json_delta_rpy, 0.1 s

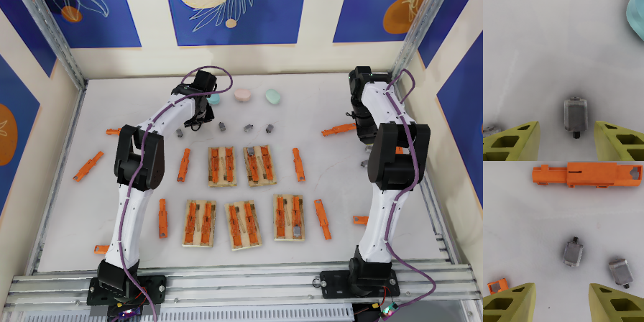R 425 -406 84, 3 -41 -91, -100 7 -7, 36. L 541 144 40, 46 14 -88, 29 -96 0, 35. Camera -178 -4 954, 51 0 -86, -3 -100 -2

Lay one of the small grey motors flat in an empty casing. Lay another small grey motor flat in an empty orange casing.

{"right": {"position": {"x": 1.5, "y": -2.1, "z": -9.9}, "rotation": {"roll": 0.0, "pitch": 0.1, "yaw": -1.2}}, "left": {"position": {"x": 0.0, "y": -0.1, "z": -1.0}, "grip": 0.39}}
